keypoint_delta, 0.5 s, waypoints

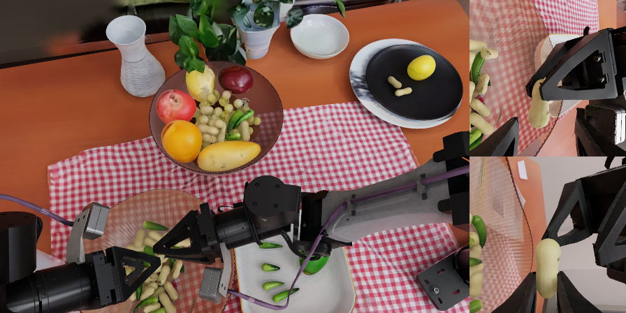R -107 549 100, -96 13 -25, -16 -98 9, 14. L -131 527 72, 71 62 33, 65 -76 1, 42. Camera 698, 0 91 42, 100 0 0

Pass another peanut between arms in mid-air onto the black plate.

R568456527497486501501495501 L500491497526467503474529506
